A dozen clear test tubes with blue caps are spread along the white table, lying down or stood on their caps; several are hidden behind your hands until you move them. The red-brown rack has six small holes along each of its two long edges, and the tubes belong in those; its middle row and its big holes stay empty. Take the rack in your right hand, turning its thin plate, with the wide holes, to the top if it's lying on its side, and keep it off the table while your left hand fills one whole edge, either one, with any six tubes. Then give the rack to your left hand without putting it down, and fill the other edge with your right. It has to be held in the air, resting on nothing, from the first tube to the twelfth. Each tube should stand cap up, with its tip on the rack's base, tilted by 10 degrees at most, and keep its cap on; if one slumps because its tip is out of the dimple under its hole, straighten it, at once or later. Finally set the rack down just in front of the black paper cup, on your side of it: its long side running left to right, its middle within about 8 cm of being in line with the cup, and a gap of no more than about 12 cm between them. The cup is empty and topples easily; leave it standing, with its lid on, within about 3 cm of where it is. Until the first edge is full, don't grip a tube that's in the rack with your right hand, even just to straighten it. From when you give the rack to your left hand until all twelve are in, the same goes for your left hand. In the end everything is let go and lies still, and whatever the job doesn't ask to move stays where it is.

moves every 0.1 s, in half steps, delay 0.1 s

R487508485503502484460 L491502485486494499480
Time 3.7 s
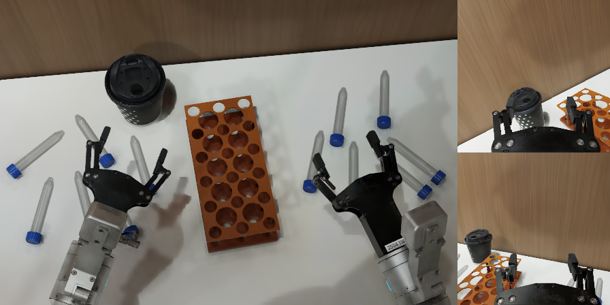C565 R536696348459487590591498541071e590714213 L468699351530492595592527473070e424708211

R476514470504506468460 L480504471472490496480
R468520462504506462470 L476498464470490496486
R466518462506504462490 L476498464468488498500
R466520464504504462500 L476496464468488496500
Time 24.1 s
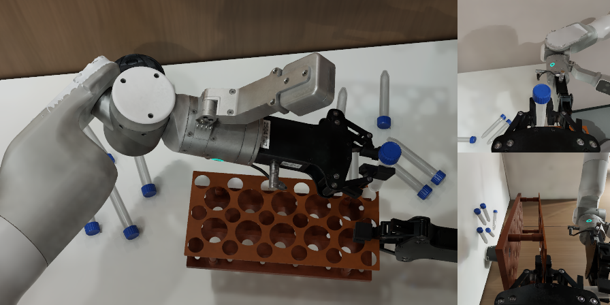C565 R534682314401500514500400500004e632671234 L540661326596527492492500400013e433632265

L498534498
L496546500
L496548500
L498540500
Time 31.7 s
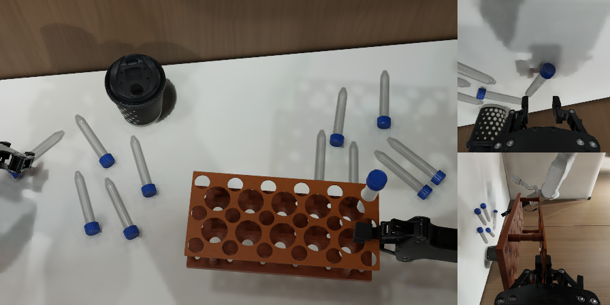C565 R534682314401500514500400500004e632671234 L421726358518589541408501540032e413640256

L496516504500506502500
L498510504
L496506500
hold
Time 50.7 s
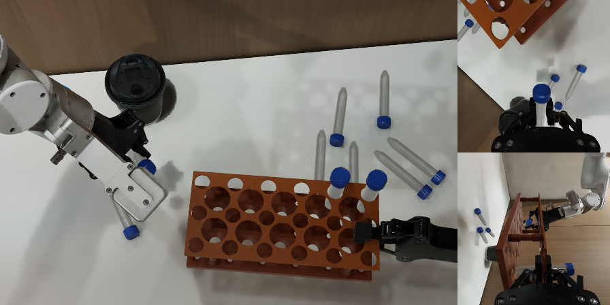C565 R534682314401500514500400500004e632671234 L474691342543590511438538432013e421628259

L544446495486486473490
L547448493484484471490
L551446489482486469490
L547452489482486471490
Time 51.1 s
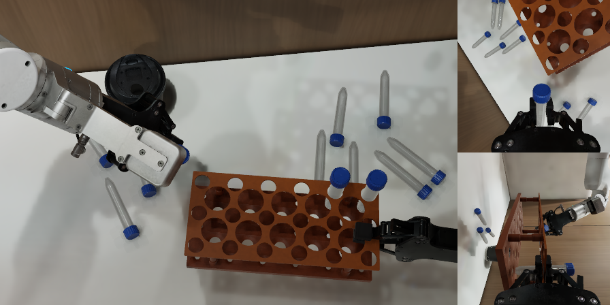C565 R534682314401500514500400500004e632671234 L483681340558581507452541422013e422627259

L549456487480486471490
L551456483480488471490e500496498
L551460481478488473490e498494498
L545464483477488477490
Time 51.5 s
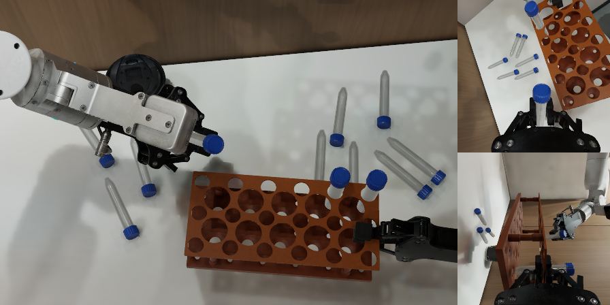C565 R534682314401500514500400500004e632671234 L494671337575567502469537412013e421627259

L549464481478488475490
L551466479478488473490
L552472477476488472490
L552476477476488474490
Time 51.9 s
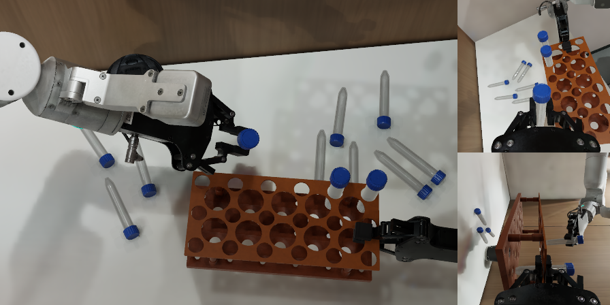C565 R534682314401500514500400500004e632671234 L505662333587549499486524404013e419629258

L531488484485494487490
L527494486487494489490
L533492488483492485490
L533496486483494485490
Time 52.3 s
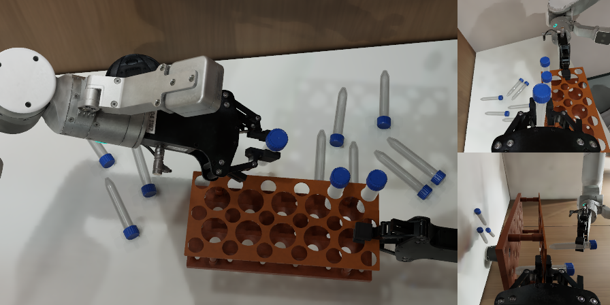C565 R534682314401500514500400500004e632671234 L511660330591540499493515401013e418630258

L521500491491496491490
L516504495492496494490
L518504497491496491490
L516508495490496493490
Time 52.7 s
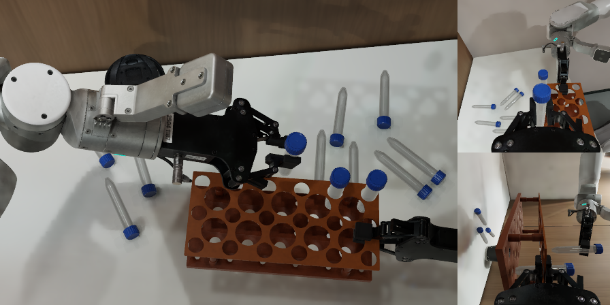C565 R534682314401500514500400500004e632671234 L516659328594534500497507400013e417633258

L514508497492496494490
L514506497492496494490
L514506497492496494490
L514506497492498494490
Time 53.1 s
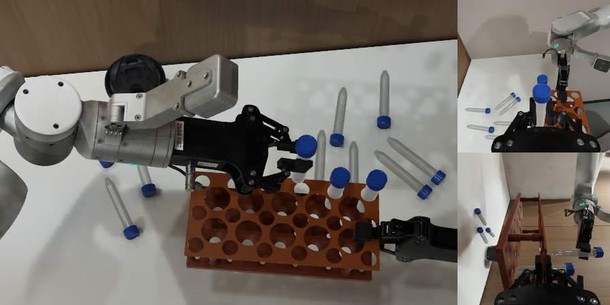C565 R534682314401500514500400500004e632671234 L519661328596529501500502400013e417635258

L508504499
L504504500
hold
hold
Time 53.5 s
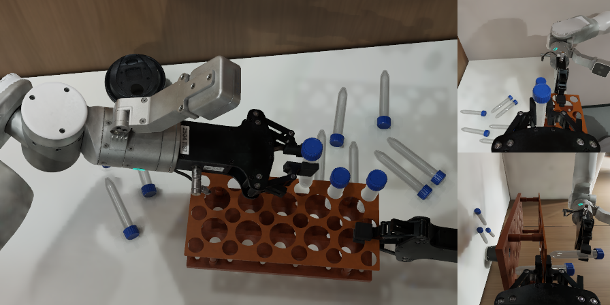C565 R534682314401500514500400500004e632671234 L520661327596527500500499400013e417636258

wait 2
L500510500
L500518500
L500532498
L500544498
L500546498
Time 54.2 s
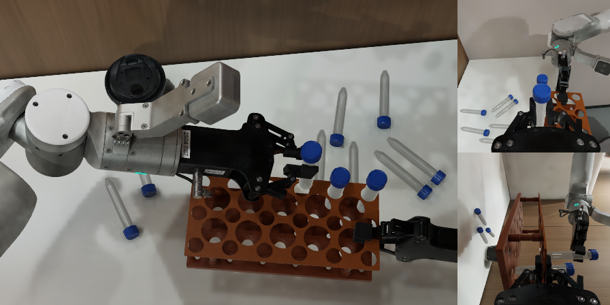C565 R534682314401500514500400500004e632671234 L521666328596526501501499400013e417638258

L500540498
L498528500
L500526500
L500522500
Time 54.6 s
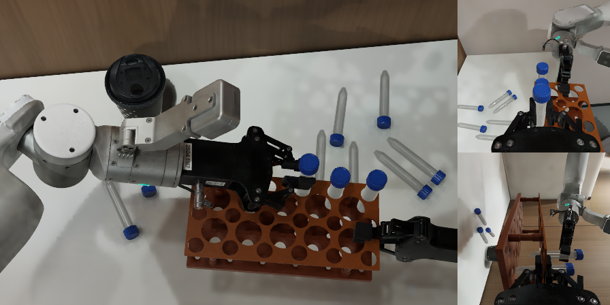C565 R534682314401500514500400500004e632671234 L521671327596526500501499400013e417641259

L500522498
L498518498
L498518500
L498518500
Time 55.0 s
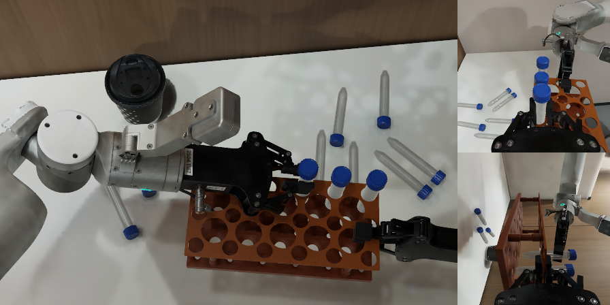C565 R534682314401500514500400500004e632671234 L521674327596526500501499400013e417642259

L500520498
L500514498500500502514
L500508500500500502514
L498504500500500500512
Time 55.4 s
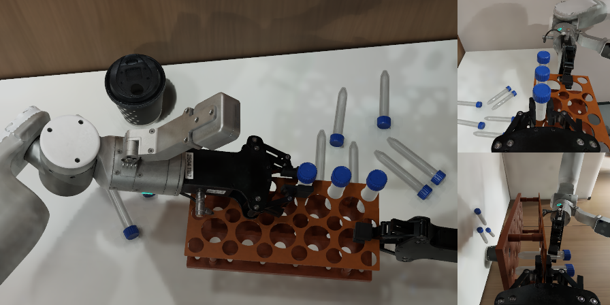C565 R534682314401500514500400500004e632671234 L521677327596527501501499400022e417643259

L498502498
L498502500
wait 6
L472500498
L446500499
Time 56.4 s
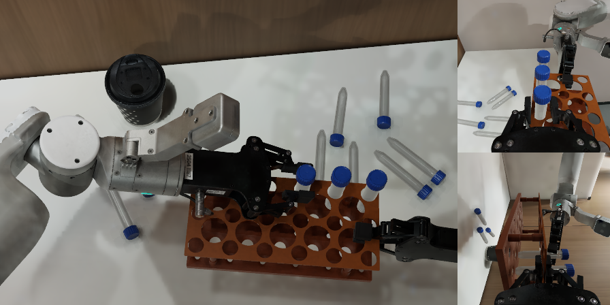C565 R534682314401500514500400500004e632671234 L520677327596527500501499400025e417643259

L440496502511504513500
L450488503521510523500
L455476509526512526505
L455480513526512526505
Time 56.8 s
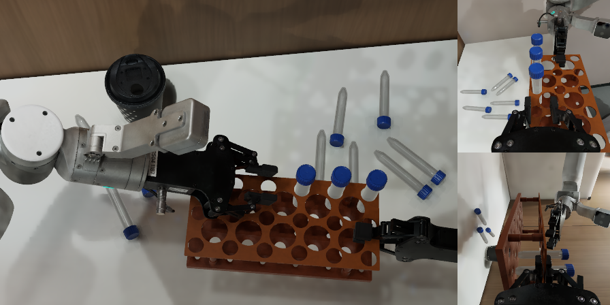C565 R534682314401500514500400500004e632671234 L509677327593537498495508400026e414639257

L455482515524512526500
L457482517524512526500
L457486521524512528500
L456490523522512527500
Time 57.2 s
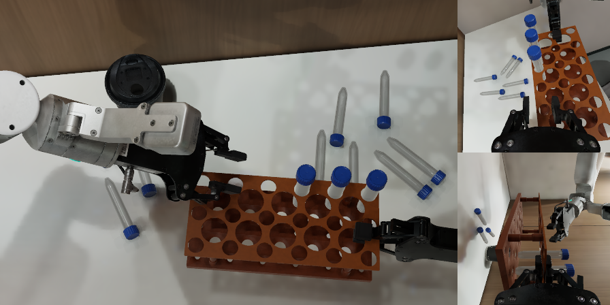C565 R534682314401500514500400500004e632671234 L499674330584555498483523404030e415632257

L456498525522512527500
L454502527524512528500
L456508527524512528500
L456512529522510527500
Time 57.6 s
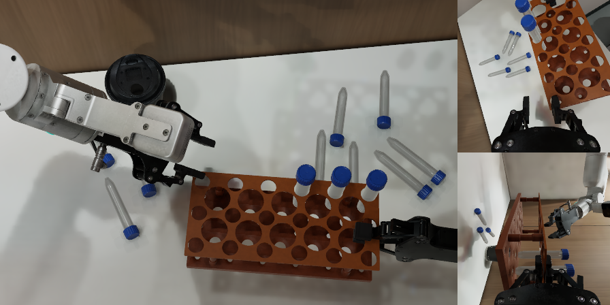C565 R534682314401500514500400500004e632671234 L488676335569573502466535413030e419626257

L456518527520510529500
L456520527522510529500e520470501
L458524527522512529500e518470499
L454528527522512531500
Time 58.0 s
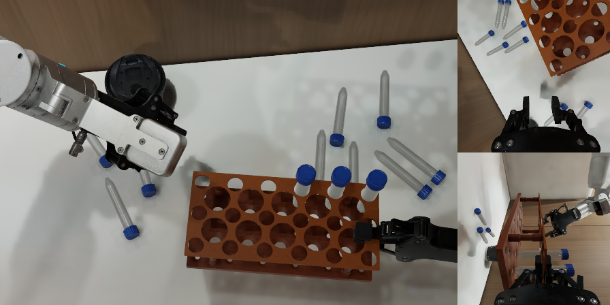C565 R534682314401500514500400500004e632671234 L479681341552585510451539422030e422622258

L458532527520510529500
L460536526520510529500
L462540526518512529500
L462542526518512531500
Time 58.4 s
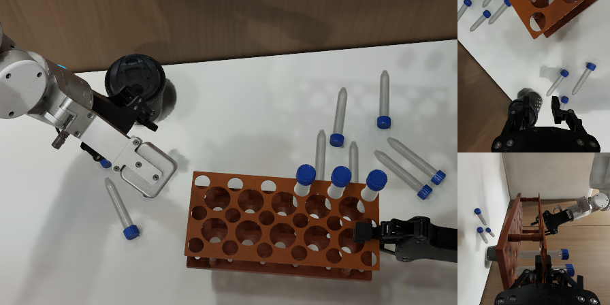C565 R534682314401500514500400500004e632671234 L470687347536591519439538431030e424619258

L462546526518512531500
L464550524518512531500
L464554524516512531500
L467556522514512529500
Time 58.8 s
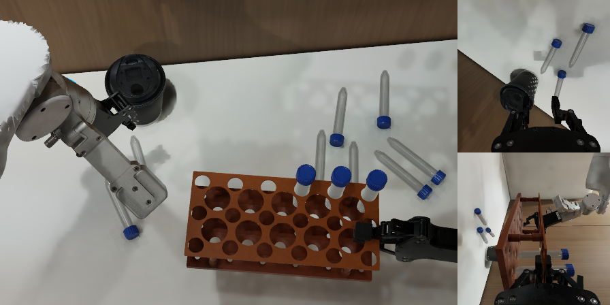C565 R534682314401500514500400500004e632671234 L462697353516594530425531442030e426619259

L481538513507506518500e495524508
L483542511507506518500e493532510
L483552521511510521500
L485548511507508516500
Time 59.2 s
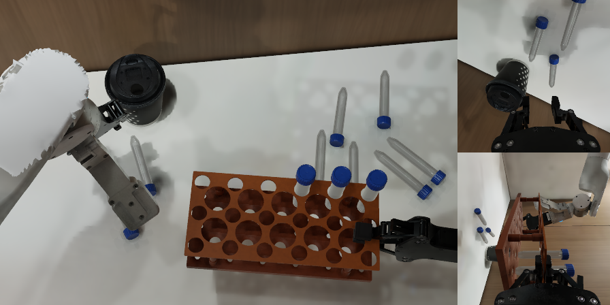C565 R534682314401500514500400500004e632671234 L455706357501593537417522449030e427622261

L485550511507508518500
L481554517509508523500
L487558511505508520500e507544514
L489546511503508516500e501546510
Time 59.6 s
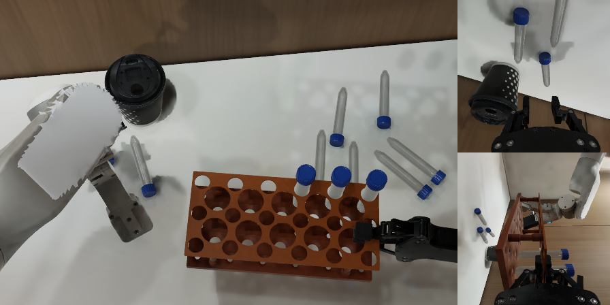C565 R534682314401500514500400500004e632671234 L451716361490590543411511455030e430627263

L497538508501504508500
L499532508501504508500
L501524508503504508500
L498522504502504506500
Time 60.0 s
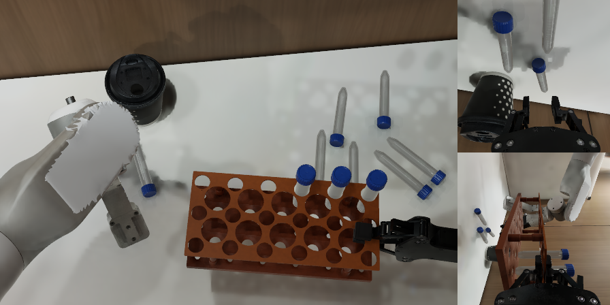C565 R534682314401500514500400500004e632671234 L449723363483588545409504459030e432634265

L500518502500504504500e498522502
L498516504502502504500e496524502
L502518502502500502500
L500516504502502504500
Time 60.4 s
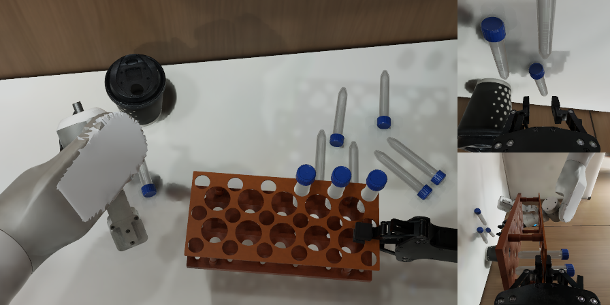C565 R534682314401500514500400500004e632671234 L449726363481587546408501461030e432637265

L502512504
L502506500
L500502500
hold
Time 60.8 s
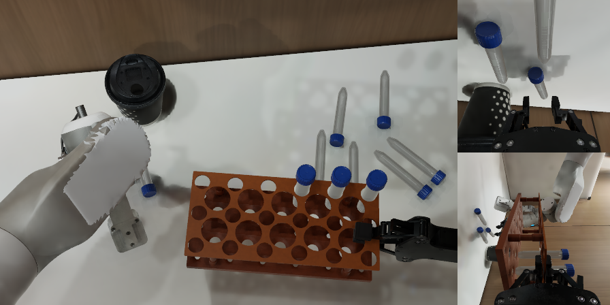C565 R534682314401500514500400500004e632671234 L449728364480586547408500462030e433638266

hold
L500514504500502500500
L495528508500506500500
L495536508
L495536508
L500530506
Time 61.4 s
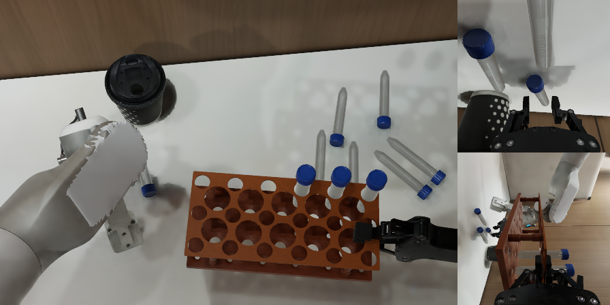C565 R534682314401500514500400500004e632671234 L448733366481586548407500464030e434641266

L498524504
L500512502500502500470e498518500
L500506500500502500470e494512498
L502502498498500498482
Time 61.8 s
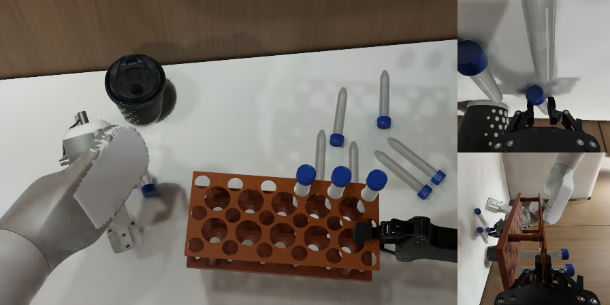C565 R534682314401500514500400500004e632671234 L447736367481586548406499465016e435645267

L502502498498500500487
L502502498500500500487
L504502498500500498487
L504488498
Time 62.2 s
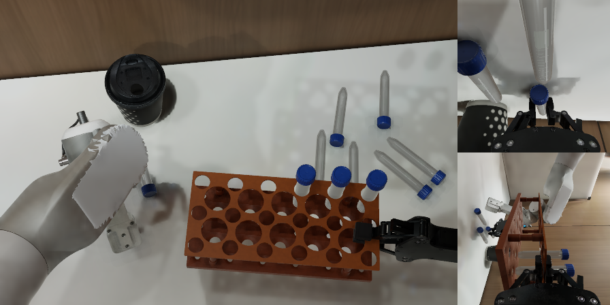C565 R534682314401500514500400500004e632671234 L447736367481586548406499465014e435645267

L504474498
L500448502
L498430504
L500450506
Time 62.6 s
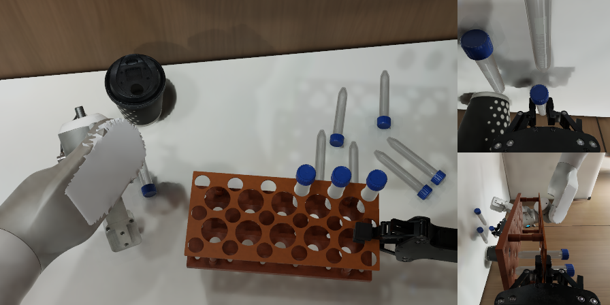C565 R534682314401500514500400500004e632671234 L448729366482586547406500465014e433642266

L500478504
hold
L498496502
L498496504
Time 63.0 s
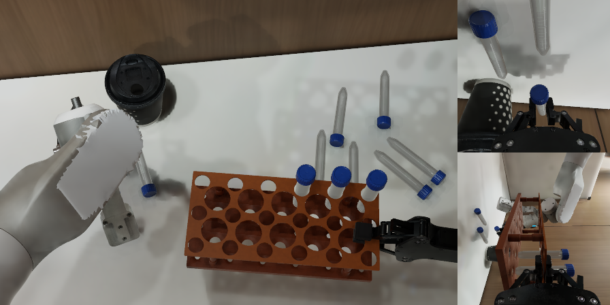C565 R534682314401500514500400500004e632671234 L448727366482586547406500465014e432639266

L498496502
hold
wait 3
L504472496497490490490
L510446493491480477490
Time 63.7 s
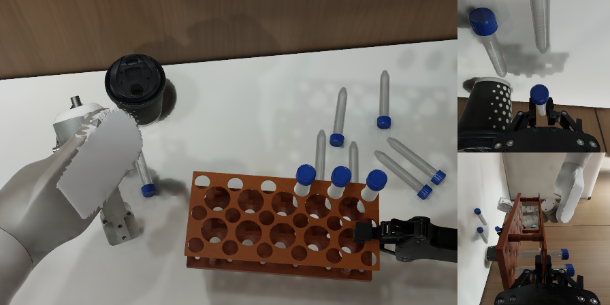C565 R534682314401500514500400500004e632671234 L448725365483588545407502462014e432638265

L518428493492478471490
L521430489492478471490
L525434484492480471490
L527436484492480469490
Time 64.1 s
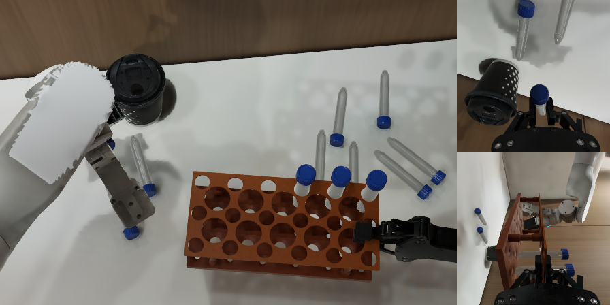C565 R534682314401500514500400500004e632671234 L453712362495593537417517447014e429634264

L531440480490482469490
L533440480490482469490
L533440480490482469490
L533442478490484469490
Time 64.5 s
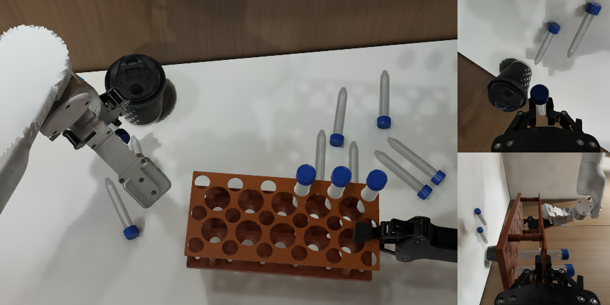C565 R534682314401500514500400500004e632671234 L460700357512595529430529434014e426631262

L534444476488484469490
L536446474488486469490
L538446476488486469490
L538448474486486469490e489478489
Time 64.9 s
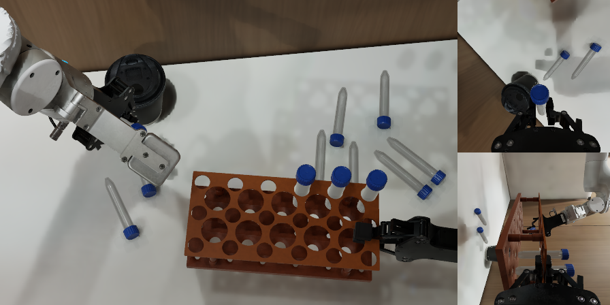C565 R534682314401500514500400500004e632671234 L467690352529593523444536425014e423629260

L540450474486488467490e491476489
L532452474486488471490
L534456472484488471490
L542454471484490469490
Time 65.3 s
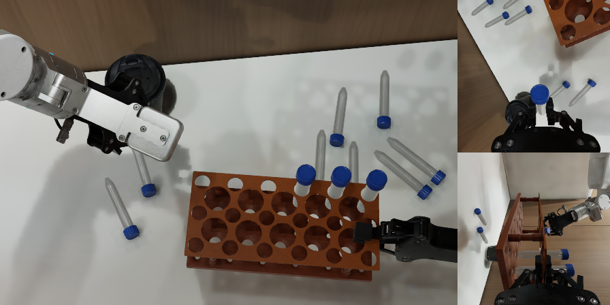C565 R534682314401500514500400500004e632671234 L476679345550585516463538415013e420627258

L542456471484490469490
L542462471482490469490
L544464469480490471490e487494491
L546466469480492471490e487492489
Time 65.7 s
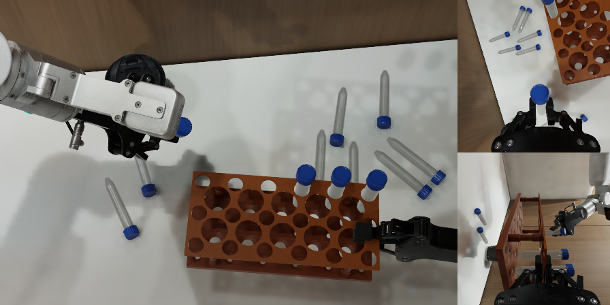C565 R534682314401500514500400500004e632671234 L486669339568572510478533408013e417627256

L542470471482492473490
L544472471480490473490
L550476471478492471490
L552478471478494471490
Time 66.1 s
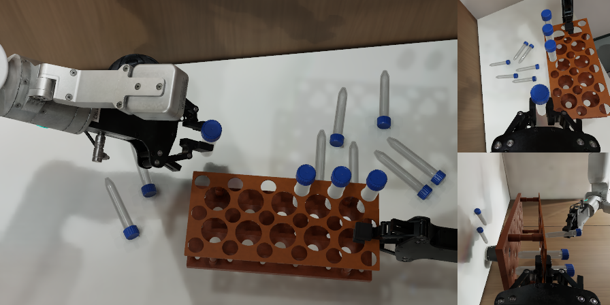C565 R534682314401500514500400500004e632671234 L496662333582558505490522403013e414628255

L529492482487496485490
L527498486489496487490
L535498486485494483490
L535502484485496483490
